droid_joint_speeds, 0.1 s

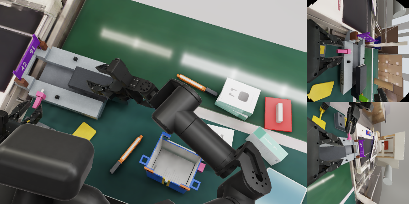R joints -50 -41 64 -117 -50 35 17, 412 110 203, 16 87 -48, 98 -17 1, 50. L joints 66 33 9 -138 31 5 19, 271 304 85, 87 1 -49, 1 -100 0, 41. Camera 51 -217 1200, 32 11 -94, 34 -94 0

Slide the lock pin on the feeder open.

[0.00, 0.00, 0.00, 0.00, 0.00, 0.00, 0.00, 0.54, -0.11, 0.01, -0.03, 0.03, 0.04, 0.07, 0.01, 0.62]
